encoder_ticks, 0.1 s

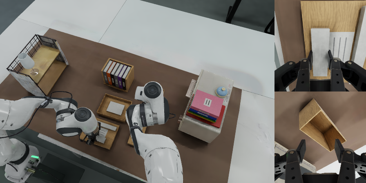R joints 27 -14 -8 -136 -12 142 -116, 519 -235 193, 35 3 -94, 54 81 22, 55. L joints -37 -6 -27 -142 -2 137 -150, 241 17 42, 1 1 -100, 100 4 1, 33. Camera 5 -341 1189, 46 19 -87, 38 -93 0
2352,1886,1959,499,1916,3665,725,55,1630,1980,1744,428,2025,3609,337,33

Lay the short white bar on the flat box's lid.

2352,1886,1959,499,1916,3665,725,55,1630,1982,1742,424,2010,3615,343,0
